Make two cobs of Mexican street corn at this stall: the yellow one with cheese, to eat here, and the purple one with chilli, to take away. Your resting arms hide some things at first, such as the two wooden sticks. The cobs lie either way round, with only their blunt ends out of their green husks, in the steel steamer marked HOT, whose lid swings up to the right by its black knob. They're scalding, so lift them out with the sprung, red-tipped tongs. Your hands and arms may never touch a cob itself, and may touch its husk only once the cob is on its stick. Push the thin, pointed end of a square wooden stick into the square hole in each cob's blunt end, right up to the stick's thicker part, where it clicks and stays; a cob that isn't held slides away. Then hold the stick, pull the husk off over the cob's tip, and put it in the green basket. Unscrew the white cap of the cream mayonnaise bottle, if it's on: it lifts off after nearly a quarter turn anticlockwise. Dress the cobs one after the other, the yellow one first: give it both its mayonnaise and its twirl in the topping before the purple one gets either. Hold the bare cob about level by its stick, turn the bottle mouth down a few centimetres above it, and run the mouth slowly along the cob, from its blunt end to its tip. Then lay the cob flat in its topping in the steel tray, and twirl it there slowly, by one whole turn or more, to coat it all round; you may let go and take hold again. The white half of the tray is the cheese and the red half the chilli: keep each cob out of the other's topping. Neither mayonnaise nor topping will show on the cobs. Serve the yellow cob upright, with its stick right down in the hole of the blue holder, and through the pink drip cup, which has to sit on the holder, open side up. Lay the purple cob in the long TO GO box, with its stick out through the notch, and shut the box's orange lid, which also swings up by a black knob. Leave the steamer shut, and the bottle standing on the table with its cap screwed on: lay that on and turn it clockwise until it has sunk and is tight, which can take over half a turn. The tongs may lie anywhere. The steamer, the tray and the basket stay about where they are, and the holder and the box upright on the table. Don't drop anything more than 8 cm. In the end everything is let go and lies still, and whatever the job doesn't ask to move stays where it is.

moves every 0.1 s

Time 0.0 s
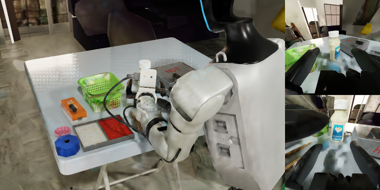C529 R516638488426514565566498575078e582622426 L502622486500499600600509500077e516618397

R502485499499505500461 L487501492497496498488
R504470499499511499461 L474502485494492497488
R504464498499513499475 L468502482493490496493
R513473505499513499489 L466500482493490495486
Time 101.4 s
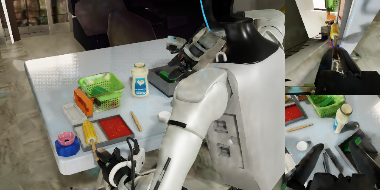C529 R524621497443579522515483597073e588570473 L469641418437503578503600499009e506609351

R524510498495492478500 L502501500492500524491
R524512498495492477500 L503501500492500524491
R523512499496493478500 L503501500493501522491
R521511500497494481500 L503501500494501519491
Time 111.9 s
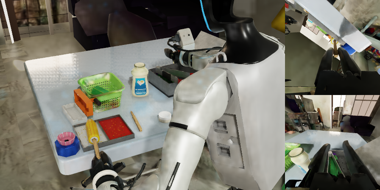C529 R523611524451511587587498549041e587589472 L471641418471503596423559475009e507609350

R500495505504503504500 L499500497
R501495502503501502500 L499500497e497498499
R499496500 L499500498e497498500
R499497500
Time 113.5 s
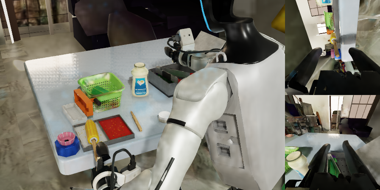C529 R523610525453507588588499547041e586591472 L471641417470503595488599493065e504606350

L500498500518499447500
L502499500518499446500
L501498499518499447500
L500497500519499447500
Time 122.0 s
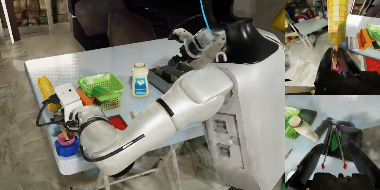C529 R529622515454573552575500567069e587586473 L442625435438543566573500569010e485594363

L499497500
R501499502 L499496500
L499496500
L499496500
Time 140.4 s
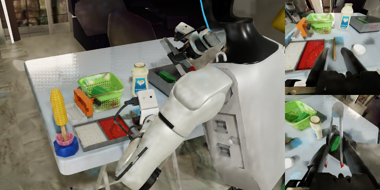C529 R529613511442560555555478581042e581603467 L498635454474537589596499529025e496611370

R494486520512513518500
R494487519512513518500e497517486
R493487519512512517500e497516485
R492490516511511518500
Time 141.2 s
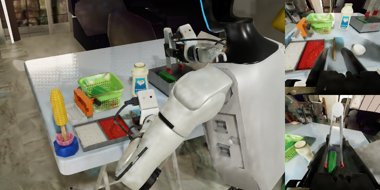C529 R525610522445523580581492558042e576615456 L498635454474537589596499529025e496611370

R495494506507504507500
R495495505506503506500
R494496505506503507500
R493497505506504508500
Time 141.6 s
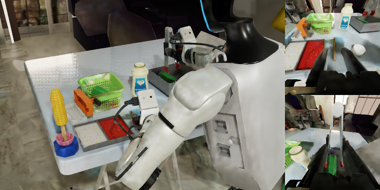C529 R524611524448516584585496553042e574617453 L498635454474537589596499529025e496611370

R493496505507505508500
R493494503505503506500
R494493500504500503500
R494492498503499501500
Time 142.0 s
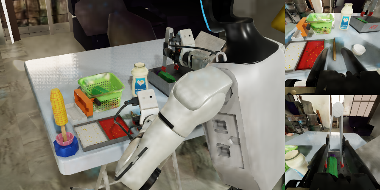C529 R524611526452510587588500548042e572618452 L498635454474537589596499529025e496611370

R494492498503498501500
R494493497503498500500
R494493497503498500500
R495493498
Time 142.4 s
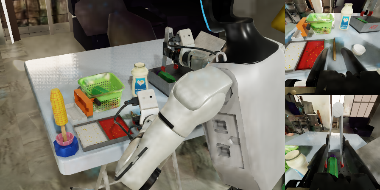C529 R523611526452509587587499549042e572618452 L498635454474537589596499529025e496611370

R497494499
R498496499
hold
hold
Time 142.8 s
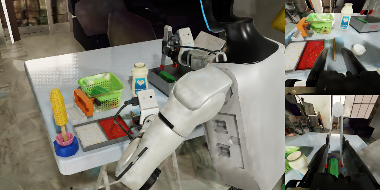C529 R522610525451507587587499550042e572618452 L498635454474537589596499529025e496611370

hold
hold
R501515500502501502500 L501511499
R501529499504502503500 L502522497499501499500
R501538498504502503500 L503528497
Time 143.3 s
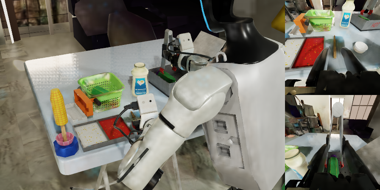C529 R523615525452504588588499548042e572619450 L498640453474539588596498529025e497612370

R501537498 L502527498
R501524499 L502518499
R501516499 L502511499
R500509498 L502506498
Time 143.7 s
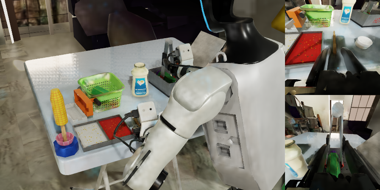C529 R523621526452501588588499548042e571619448 L498644453475537589596497528025e499614370

R500507498 L501505498
R499505498499500500460 L500505502
R499505498498500500460 L499505507
R500504498499500500464 L498505511
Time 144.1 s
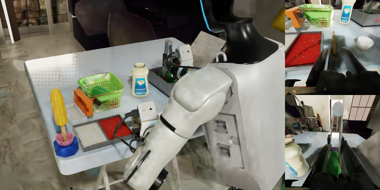C529 R523622525452501588588499548034e571620448 L498645454475537589596498528025e499614371

R499503498499500500467 L498504513
R500487499499500500467 L499503508
R499471499500500500467 L500503503
R500470500
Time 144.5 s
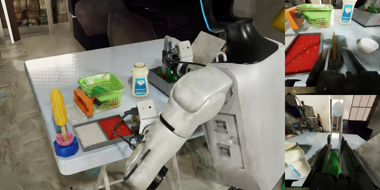C529 R522617525452502588588498548034e572619448 L497646457474538589596499528025e500615374

R501468501
R501464501
R501467501
R505477490501492500490 L500500500500500500475
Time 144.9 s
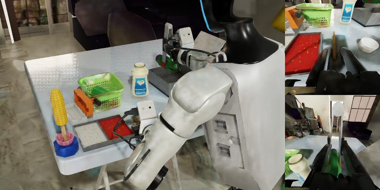C529 R522607525451501587587498549034e573618450 L498646457474538589596499528019e500615374

R509486479503485500490 L500500500500500500475
R512484471505479500490 L500500500500500500487
R510482469506477501490 L500500500500500500492
R508480471507477502490 L500485500500500500492
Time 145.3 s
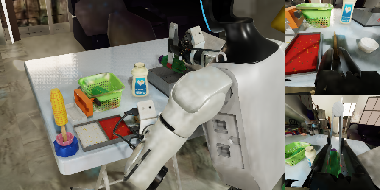C529 R526604515432499573573494568034e583618448 L498646457474538589596499528009e499615374

R507482472507478502490 L499470501500500500492
R505487482505486502490 L500472501
R504490483505486502490 L494476494501507503492
R503492481505483501490 L485478487502514506492
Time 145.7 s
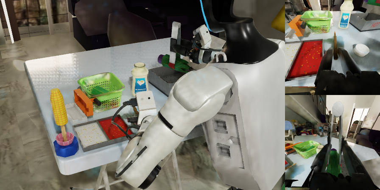C529 R526600507418495557557490582034e590616446 L496638456477538590597501524009e495611372

R503493477506479501490 L479473484503518508492
R503494477506479501490 L483469486505520507492
R503495477506479501490 L483469487505520507492
R503496477506479500490 L481469486505520507492
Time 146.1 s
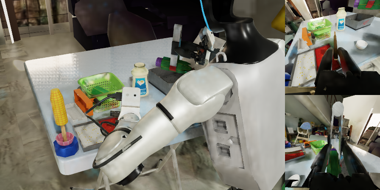C529 R526599498405492532533483593034e594614446 L489629450496535594599510500009e488600364

R503496477506479500490 L482471487505520507492
R503497477506479501490 L482473486505519508492
R504497477506479501490 L485475487505519508492
R503498477506479500490 L487477486505519509492
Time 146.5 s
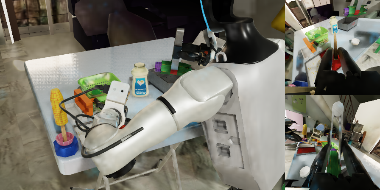C529 R525599488400491504506475597034e595612448 L485622445517532593595518476009e485592360

R502497476506479500490 L489480486505519509492
R501497476505479500490 L491483486505519510492
R501498475505479501490 L494485487505519511492
R501498475505479501490 L497488487504519511492
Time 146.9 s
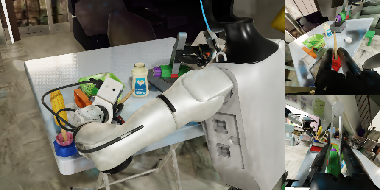C529 R525598480402493480483468593034e594611451 L484618441535530589587526457009e485590360

R501499474504479500490 L499489487504519511492
R501499474504479500490 L500490488504518510492
R502499485502487500490 L498492492503511508492
R502498487502489500490 L498493492503510507492
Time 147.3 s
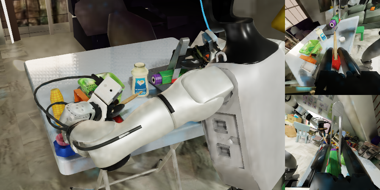C529 R524598469411496454459463583034e592610455 L486615437552531580571536440009e484590363

R501498487502489500490e502491510 L499494492502510507492
R500498486502487501490e501490511 L498493493503511507492
R501498492501492501490 L497494495502506505492
R501497495500494502490 L497495500502502503492
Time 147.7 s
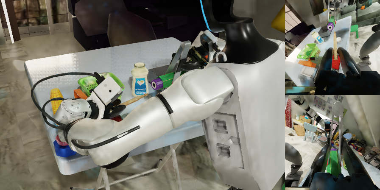C529 R524599465418498443448460576034e592608457 L487614435559533574562540433009e483591364

R501497496500495501490 L498496502
R501497495500495501490 L500496504
R501498495500495500490e503491507 L500497505
R501497495500495500490e504489509 L500497505
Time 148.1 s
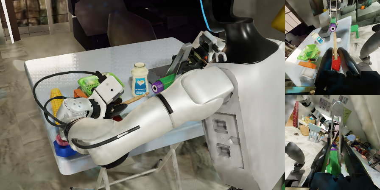C529 R524599461424501436441458569034e591607459 L488614436559532574561541433009e483591365

R500496496500495501490 L500497505
R500495499499497502490 L500498504
R501496502 L498498502
R501497504 L497498501
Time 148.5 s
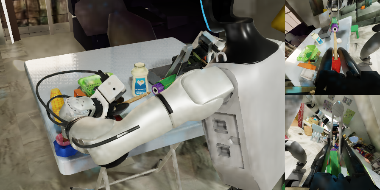C529 R524599459427501431438457566034e591605461 L489614436559532574561541433009e483591365

R501496505 L496498501
R501496506 L496498501
R501496506498502501490 L496498501
R500497505 L496498500
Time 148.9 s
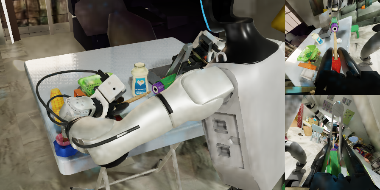C529 R524598460427500432438458567034e591605461 L489614437559532574561542433009e483590365

R500498503 L496498500
R500499502e503496502 L497498500
L498498500
hold
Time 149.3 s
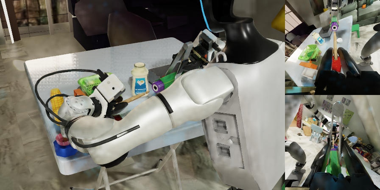C529 R524598460426500432439458567034e592604461 L488614437558533574562542433009e483590365

hold
hold
hold
L503499502
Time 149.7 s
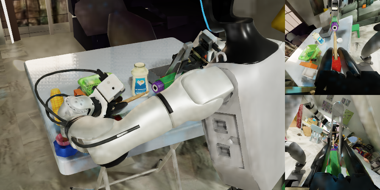C529 R524598460426499432439458567034e592604461 L488613437558533575562542434009e483590365

L506499503500499499491
L507499504
L507500503
L508502503499499500491
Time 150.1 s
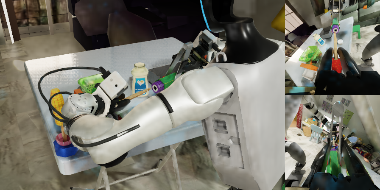C529 R524598460426499433439458567034e592604461 L490612438557532576563543435009e483590364

L507503503
L507503503
L507504504
L507504504
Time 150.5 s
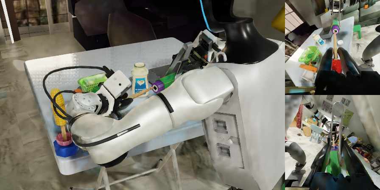C529 R524598460426499433439458567034e592604461 L492612439556532576563542435009e483589364

L508503505
L508502506
L508502506
L508502506
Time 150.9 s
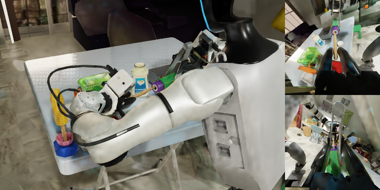C529 R524598460426499433439458567034e592604461 L494612441556532576563542435009e483590365

L508502506
L507502505
L508502506
L508501506
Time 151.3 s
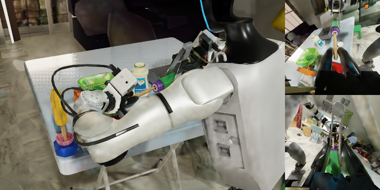C529 R524598460426499433439458567034e592604461 L496612443556532576563542435009e482590365

L508501506
L505501504
L504501502
L503501501
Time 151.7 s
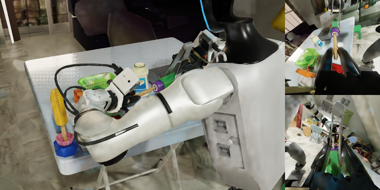C529 R524598460426499433439458567034e592604461 L497613444556533576563542435009e482590366

L502501501
L502501501
L503501501
hold
hold
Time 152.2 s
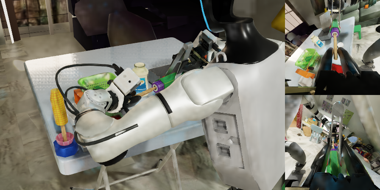C529 R524598460426499432439458567034e592604461 L497613444556533576563542435009e482590366

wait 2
L502499501
L504499503499501500491
L505499504
L505500505
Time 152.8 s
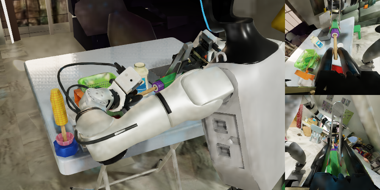C529 R524598460426499432439458567034e592604461 L498613445557533575563542434009e482590367

L505500504
L505500505
L505500504
L505500504
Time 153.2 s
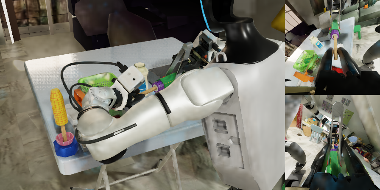C529 R524598460426499433439458567034e592604461 L500613446557534575563541434009e482591368

L504500503
L504499502
L500500500500500500491
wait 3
R500499499 L498500498
R501499500 L496500496
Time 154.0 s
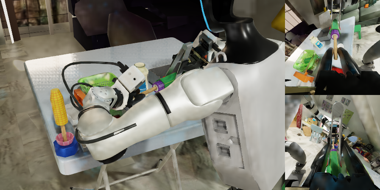C529 R524598460426499433439458567034e592604461 L500613447556534575563541434009e482591368

L495500495
R502500502 L493500494
R503499503e505492504 L492500494
R503499504e505490504 L492500494
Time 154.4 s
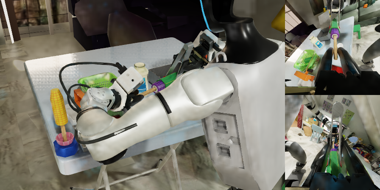C529 R524598460427500432438458566034e592604462 L499613445557534575562542434009e482590367

R502500504 L491500494
R502500504 L491500494
R502500505 L491500494
R503500505 L491500494
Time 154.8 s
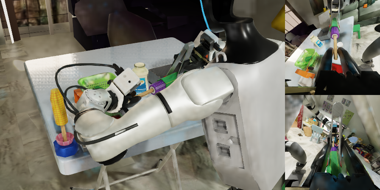C529 R525598461427499432438458567034e593602462 L497613443557534575562542434009e482590366

R503500505e504492503 L491500494
R503500505e504490504 L492499495
R502500505 L491499494
R502500504 L491499493
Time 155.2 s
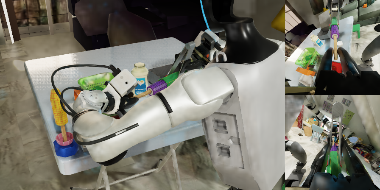C529 R526598461427499432438458566034e594600463 L495613442557534575562542433009e482590365

R502500504 L492499494
R503500504 L492499494
R503500505 L491499494
R503500505 L491499494
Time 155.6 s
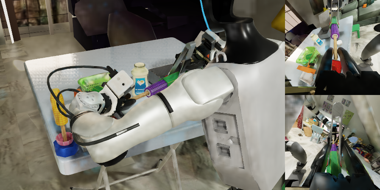C529 R526598462427499432438458567034e594600463 L494613440557534574562542433009e483589365

R503500505e503491504 L491499494
R503500505e504490504 L491499494
R503500505 L491499495
R502500505 L491499494
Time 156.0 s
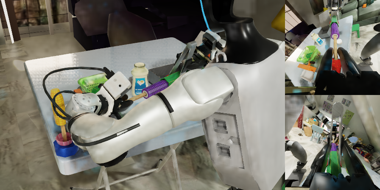C529 R527598462427499432438458567034e595597464 L491613438557534574562542433009e483589364

R503500505 L491499494
R503500504 L491498494
R503500504 L491498494
R503500505 L491498494
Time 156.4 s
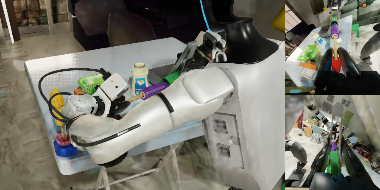C529 R528598463427499432438458567034e595597465 L490613436557534574562542433009e483589364

R503500505e502492503 L491499494
R503500506e502491504 L491499494
R503500505 L490498494
R502500505 L491498495
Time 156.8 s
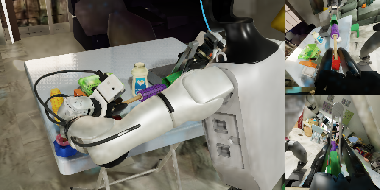C529 R528598464427499432438458567034e595595465 L488613435558534574562541433009e483589363

R501499504 L493498496
R501500504 L495498498
R501500503 L496498498
R501500503 L496498499
